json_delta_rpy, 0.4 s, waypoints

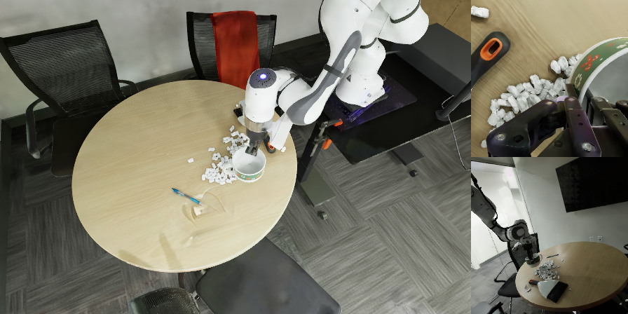R 565 126 114, -2 -1 -100, 77 64 -2, 10. Camera 864 583 897, -24 -50 -83, -90 43 0

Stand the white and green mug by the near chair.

{"arm": {"position": {"x": -43.7, "y": 59.5, "z": 5.0}, "rotation": {"roll": 0.6, "pitch": -0.8, "yaw": -0.4}, "grip": 0.00}}
